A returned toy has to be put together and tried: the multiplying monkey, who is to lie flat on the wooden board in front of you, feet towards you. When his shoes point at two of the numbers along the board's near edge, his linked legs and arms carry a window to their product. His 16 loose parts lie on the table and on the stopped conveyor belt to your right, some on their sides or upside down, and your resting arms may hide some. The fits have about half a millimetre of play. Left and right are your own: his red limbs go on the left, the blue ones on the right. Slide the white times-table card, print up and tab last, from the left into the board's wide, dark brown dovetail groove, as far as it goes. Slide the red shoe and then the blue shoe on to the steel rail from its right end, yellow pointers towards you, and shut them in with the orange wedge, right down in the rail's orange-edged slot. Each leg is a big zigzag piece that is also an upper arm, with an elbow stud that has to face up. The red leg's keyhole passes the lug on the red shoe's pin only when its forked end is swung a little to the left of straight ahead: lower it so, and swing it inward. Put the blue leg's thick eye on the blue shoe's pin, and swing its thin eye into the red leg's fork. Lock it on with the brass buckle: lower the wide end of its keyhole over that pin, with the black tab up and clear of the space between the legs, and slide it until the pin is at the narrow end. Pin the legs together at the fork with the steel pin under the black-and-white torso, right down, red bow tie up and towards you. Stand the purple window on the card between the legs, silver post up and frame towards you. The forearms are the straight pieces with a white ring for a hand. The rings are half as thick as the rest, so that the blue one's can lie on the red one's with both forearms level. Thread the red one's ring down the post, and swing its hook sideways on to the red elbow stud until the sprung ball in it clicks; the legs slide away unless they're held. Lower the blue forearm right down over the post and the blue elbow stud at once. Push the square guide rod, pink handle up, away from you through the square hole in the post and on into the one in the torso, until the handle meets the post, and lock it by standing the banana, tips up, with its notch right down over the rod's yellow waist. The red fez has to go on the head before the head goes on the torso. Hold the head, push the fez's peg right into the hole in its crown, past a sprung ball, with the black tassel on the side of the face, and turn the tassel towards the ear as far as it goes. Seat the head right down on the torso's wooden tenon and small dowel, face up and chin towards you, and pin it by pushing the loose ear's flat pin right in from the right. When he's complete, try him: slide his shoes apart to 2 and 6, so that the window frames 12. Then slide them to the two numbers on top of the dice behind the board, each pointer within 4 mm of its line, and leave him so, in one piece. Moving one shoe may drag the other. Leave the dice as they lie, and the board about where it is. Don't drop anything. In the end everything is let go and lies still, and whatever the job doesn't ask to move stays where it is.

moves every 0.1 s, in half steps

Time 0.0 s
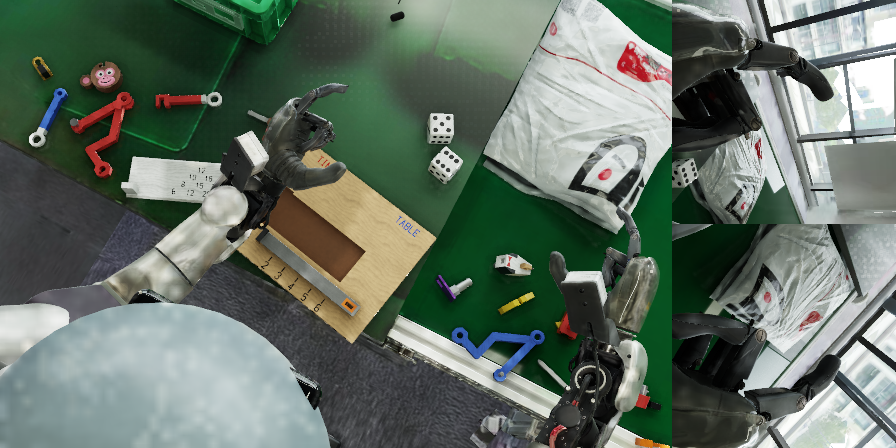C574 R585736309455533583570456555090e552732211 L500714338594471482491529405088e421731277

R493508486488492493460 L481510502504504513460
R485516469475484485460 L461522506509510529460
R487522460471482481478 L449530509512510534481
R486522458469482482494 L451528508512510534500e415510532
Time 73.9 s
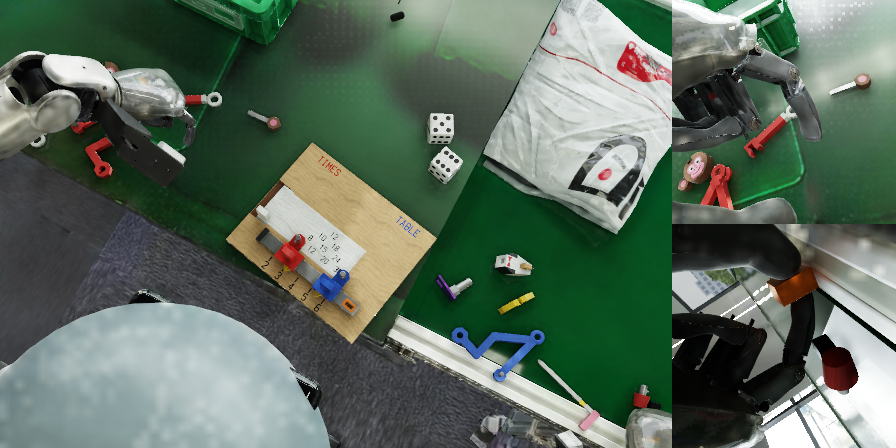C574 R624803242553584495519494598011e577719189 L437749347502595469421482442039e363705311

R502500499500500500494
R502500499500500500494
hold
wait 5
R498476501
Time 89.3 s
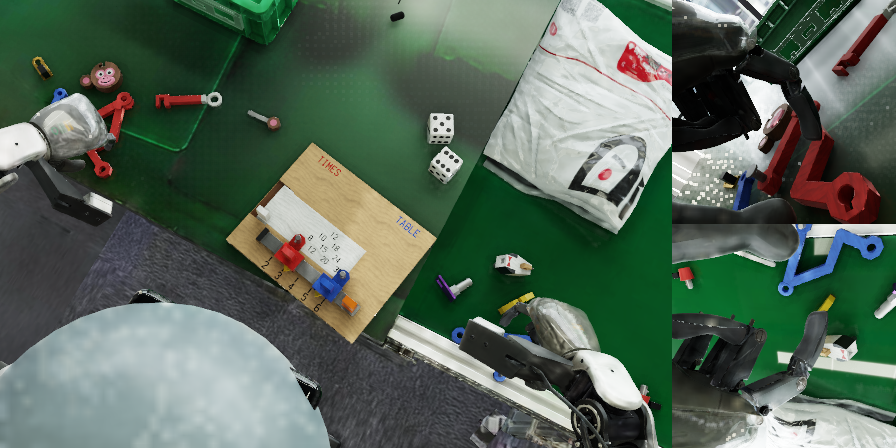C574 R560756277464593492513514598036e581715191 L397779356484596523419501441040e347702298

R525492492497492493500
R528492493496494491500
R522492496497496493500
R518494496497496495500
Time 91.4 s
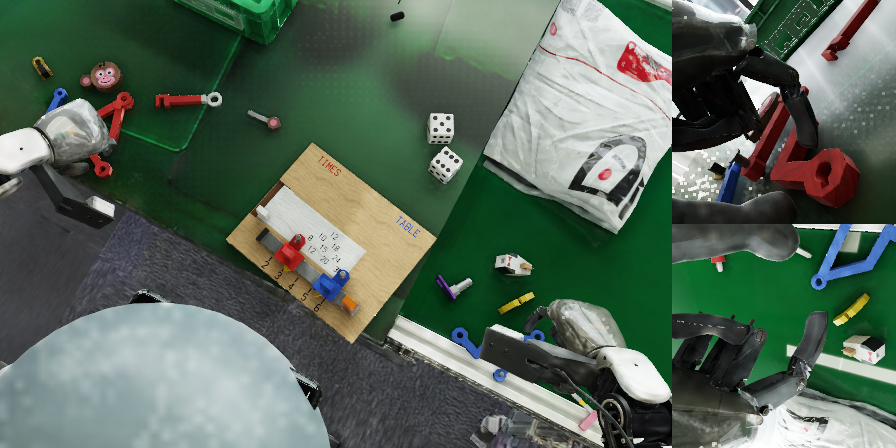C574 R568754275473595485507517598036e585710192 L397784356484596523419500441030e350706298

L502508504
L500510504
L501504502502500499472
L501500502502500499472
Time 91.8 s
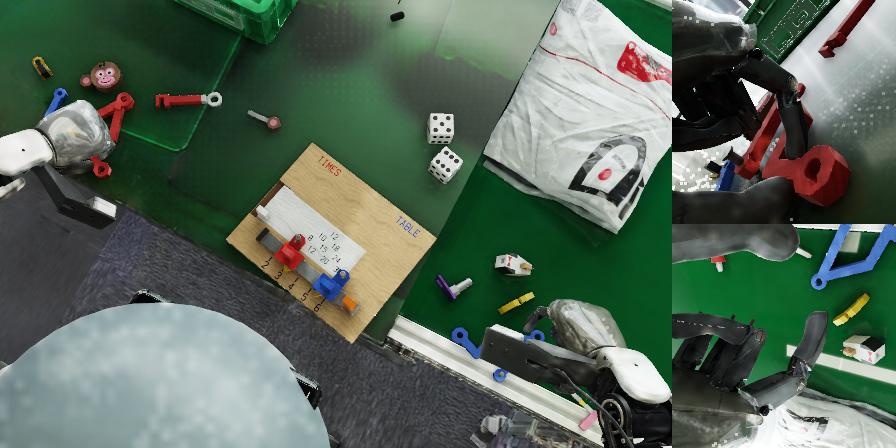C574 R568754275473595485507517598036e585710192 L397786357484596523419501441011e351706298

L501500502500500500493
L499500503500500500492
L498500501500500500492
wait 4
L500476500
L500452500
L528442493502504499492
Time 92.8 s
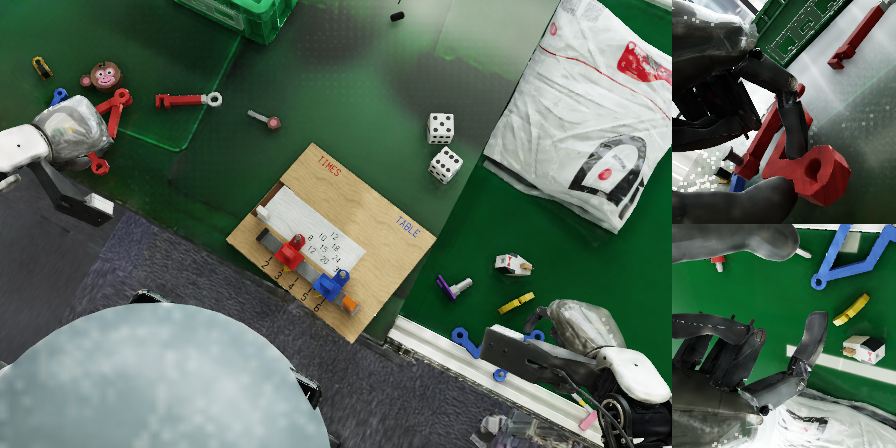C574 R568754275473595485507518598036e585710192 L398780356484596523419501441011e349704298

L556446482500506500492
L568460476499506498492
L566470481501506497492
L567476479499508498492
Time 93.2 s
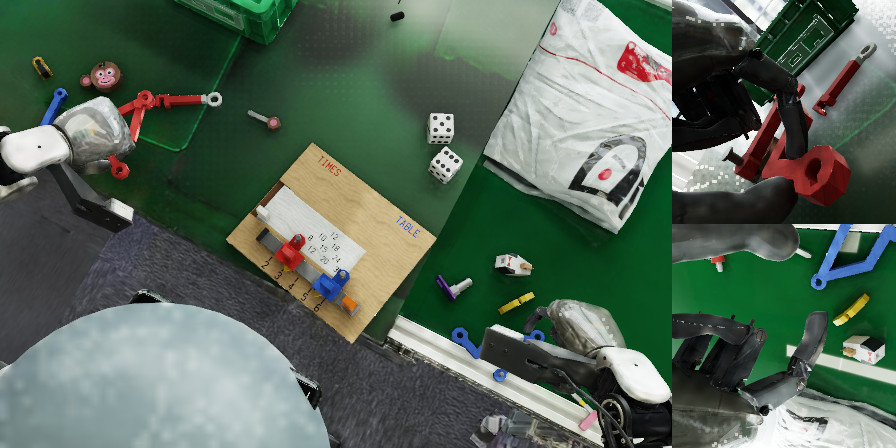C574 R568754275473595485507518598036e585710192 L410773351485596523417500445011e348702299

L571476477499508498492
L572474479501506497492
L572476479501506497492
L572476479501506497492
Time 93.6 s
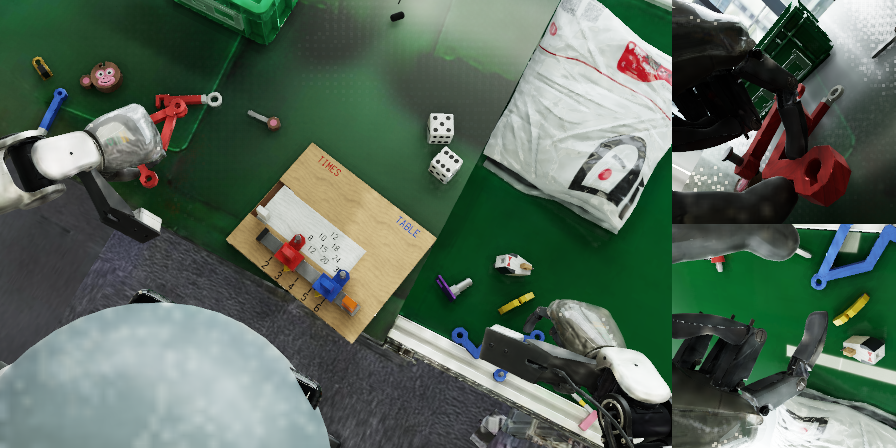C574 R568754275473595485507518598036e585710192 L424769346486596522414500448011e353706301

L572474479501506497492
L572474479499508498492
L572474479499508498492
L572474479501506497492
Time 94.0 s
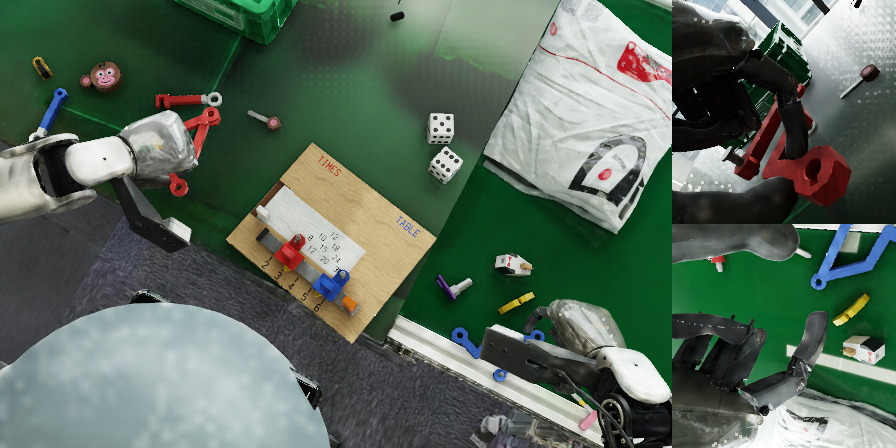C574 R568754275473595485507518598036e585710192 L435765342487597522412499452011e358710303

L572474479501506497492
L571478477501508497492
L574480478501508497492
L573480476499506498492
